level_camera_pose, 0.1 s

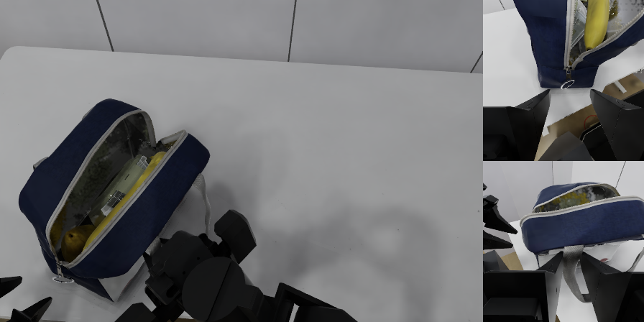R -107 513 218, -69 35 63, 67 -2 74, 17. L -279 565 184, 38 65 66, 86 1 -50, 50. Camera 673, 0 82 57, 100 0 0
R473628305431535563567498574017 L430641296538565566586501450050

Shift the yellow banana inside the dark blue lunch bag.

R473628305431535563567498574000 L430644296538565566586500450050
